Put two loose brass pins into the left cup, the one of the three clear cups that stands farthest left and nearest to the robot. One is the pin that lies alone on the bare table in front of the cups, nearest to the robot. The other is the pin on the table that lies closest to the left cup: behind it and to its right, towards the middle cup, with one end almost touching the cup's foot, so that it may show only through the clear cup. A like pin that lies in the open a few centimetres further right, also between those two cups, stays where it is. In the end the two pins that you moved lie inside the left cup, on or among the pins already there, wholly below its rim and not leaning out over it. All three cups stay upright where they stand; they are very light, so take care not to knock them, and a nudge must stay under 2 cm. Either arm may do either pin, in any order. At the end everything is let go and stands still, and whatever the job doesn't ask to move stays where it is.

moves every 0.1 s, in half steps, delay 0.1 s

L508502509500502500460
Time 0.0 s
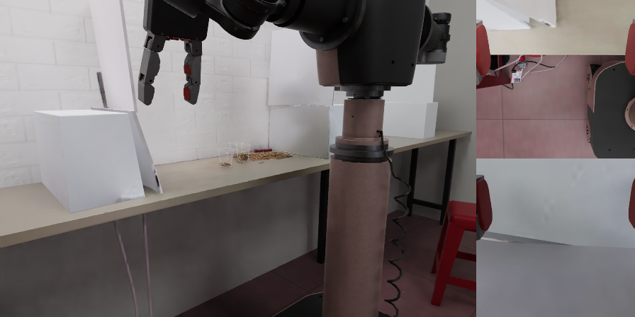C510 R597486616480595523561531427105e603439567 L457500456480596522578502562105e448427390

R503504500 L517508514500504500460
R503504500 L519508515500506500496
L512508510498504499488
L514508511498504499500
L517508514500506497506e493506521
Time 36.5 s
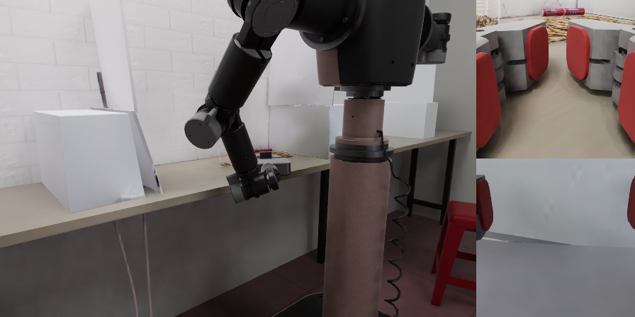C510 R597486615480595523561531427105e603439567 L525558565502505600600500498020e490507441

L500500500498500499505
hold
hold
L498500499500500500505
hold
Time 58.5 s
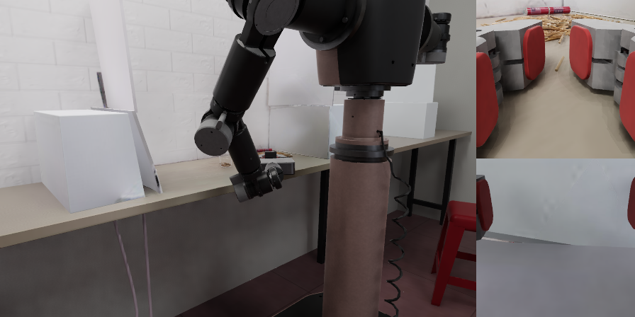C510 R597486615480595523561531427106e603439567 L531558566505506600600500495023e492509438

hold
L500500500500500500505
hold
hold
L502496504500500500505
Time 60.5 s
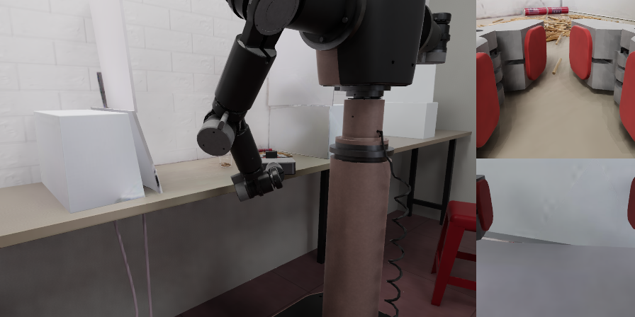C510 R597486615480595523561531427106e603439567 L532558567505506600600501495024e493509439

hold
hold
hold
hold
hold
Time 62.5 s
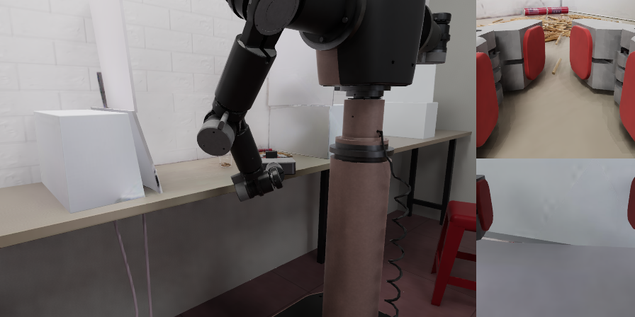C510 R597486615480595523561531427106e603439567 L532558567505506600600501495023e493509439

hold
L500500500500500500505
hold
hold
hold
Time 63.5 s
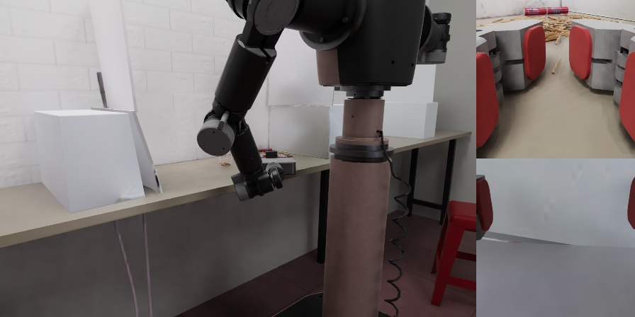C510 R597486615480595523561531427106e603439567 L532558567505506600600501495022e493509439

hold
hold
hold
hold
L500500500500500500505
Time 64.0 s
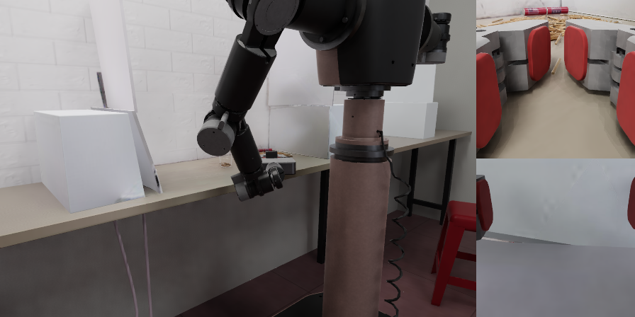C510 R597486615480595523561531427106e603439567 L532558567505506600600501495024e494509439

hold
hold
L500500500500500500506
hold
hold
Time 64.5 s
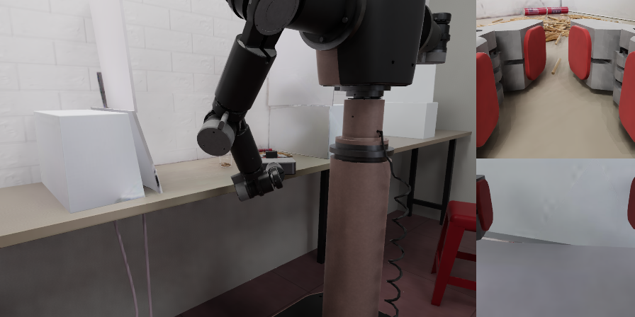C510 R597486615480595523561531427106e603439567 L532558567505506600600501495021e494509439

L500498500500500500505
hold
hold
L500502500500500500505
hold
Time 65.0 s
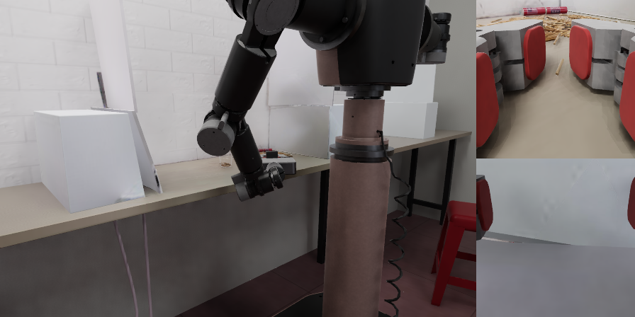C510 R597486615480595523561531427106e603439567 L532558567505506600600501495024e494509439

hold
hold
hold
hold
hold
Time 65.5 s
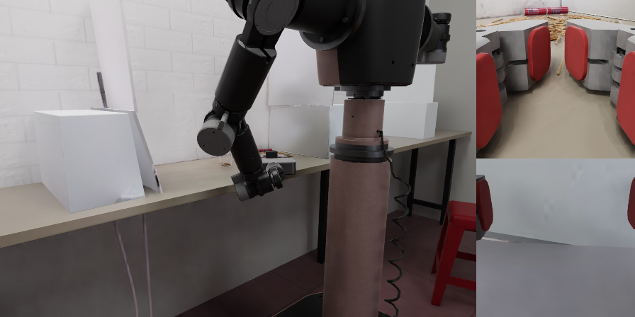C510 R597486615480595523561531427106e603439567 L532558567505506600600501495020e494509439

L499500502500500500490
L500498500500500500485
hold
hold
L500500500500500500506
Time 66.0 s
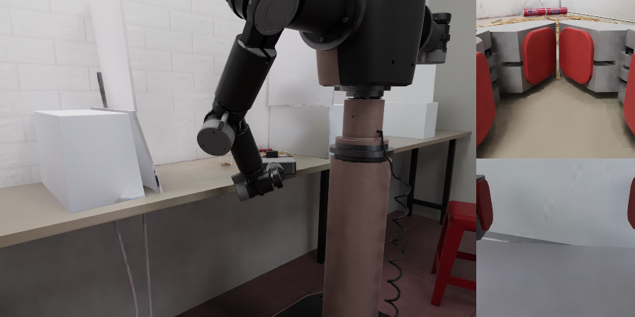C510 R597486615480595523561531427106e603439567 L532558567505506600600500495007e494509439

L500500500500500500505
hold
hold
L500500500500500500505
hold
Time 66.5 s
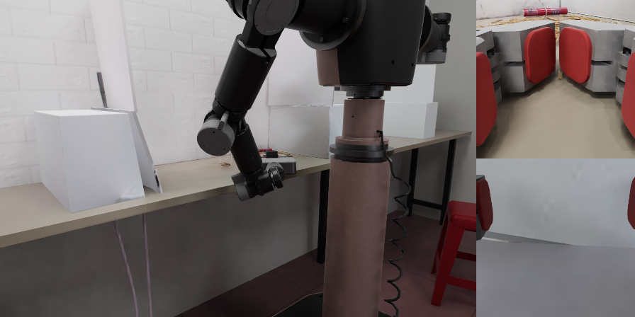C510 R597486615480595523561531427106e603439567 L532558567505506600600500495007e493509439

L500502500500500500506
L500500500500500500505
hold
hold
hold
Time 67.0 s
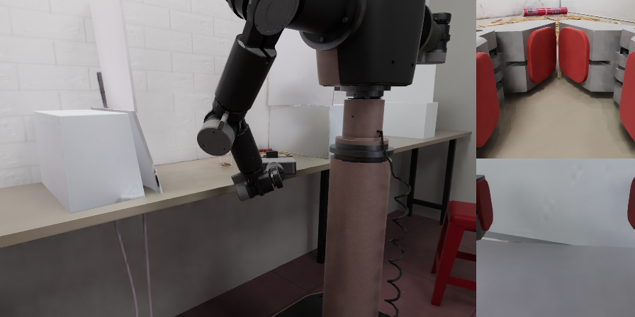C510 R597486615480595523561531427106e603439567 L532558567505506600600500495008e493509439

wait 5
L500496500
L500490500
L499486502
L500482500
L499488502
hold
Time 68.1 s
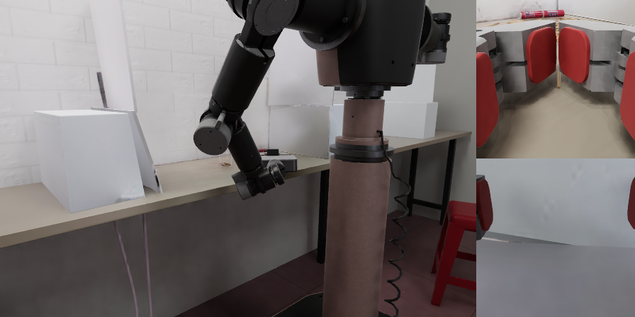C510 R597486615480595523561531427106e603439567 L533556566506506600600501494008e491508439

hold
hold
L501502498500500500517
L501504496499500502517
L501506496
L500504497
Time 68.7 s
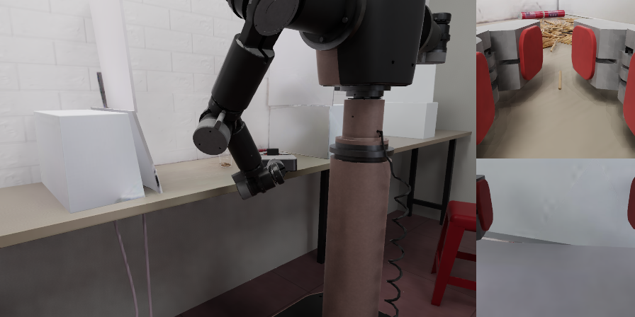C510 R597486615480595523561531427106e603439567 L533556566506507600600501494024e491508439

L501504498499500502500
L501504498
L501504498
L500504500
L500504500
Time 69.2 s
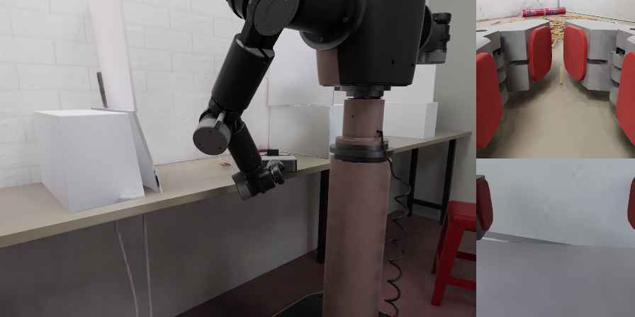C510 R597486615480595523561531427106e603439567 L532557566505507600600502494021e491508439

L500504500
L501506498
L500506500
L500504500497500500505e500504490
L501504498e500506490
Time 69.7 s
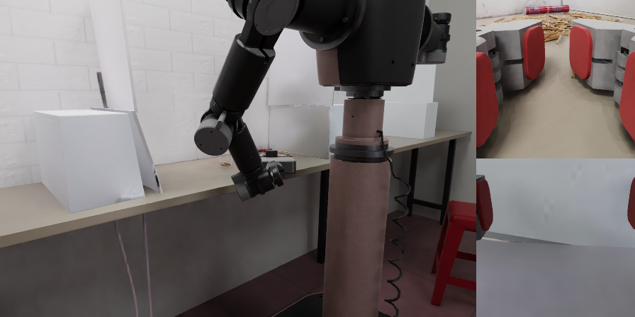C510 R597486615480595523561531427106e603439567 L532558567505508600600502495022e492509438

L498506499
L500504500500500500506
hold
hold
hold
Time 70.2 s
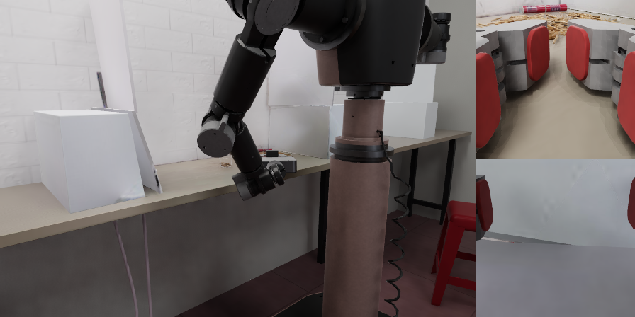C510 R597486615480595523561531427106e603439567 L532558567505508600600501495022e492509437

hold
hold
hold
hold
hold
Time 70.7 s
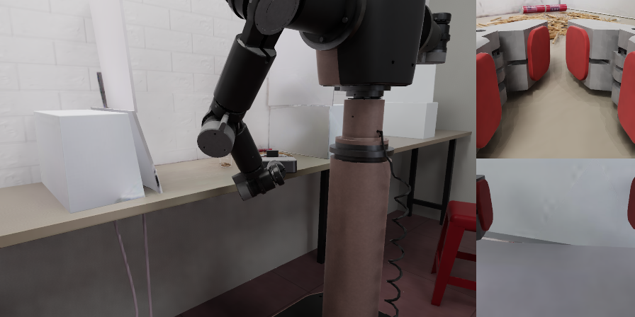C510 R597486615480595523561531427106e603439567 L532558567505508600600501495024e492509437

hold
hold
hold
hold
hold
